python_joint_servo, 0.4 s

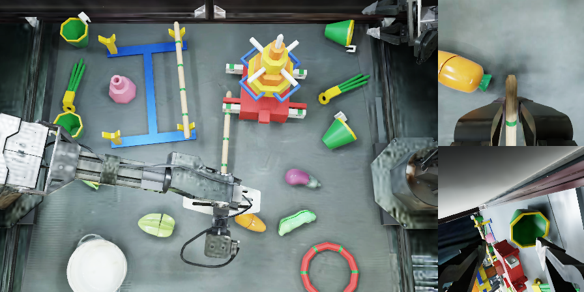R joints -107 23 28 67 75 145, 375 -377 80, 13 88 -45, -30 -40 -87, 58. L joints -5 36 -14 1 68 87, -42 -30 26, 1 1 -100, 6 100 1, 9. Camera -151 -21 908, 26 0 -97, 0 -100 0
right.servo_j([-1.873, 0.395, 0.493, 1.169, 1.306, 2.530])
right.gripper.move(0.058)
left.servo_j([-0.094, 0.635, -0.239, 0.013, 1.186, 1.513])
left.gripper.move(0.009)

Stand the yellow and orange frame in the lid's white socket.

right.gripper.move(0.057)
left.servo_j([-0.036, 0.622, -0.250, 0.000, 1.196, 1.569])
left.gripper.move(0.000)
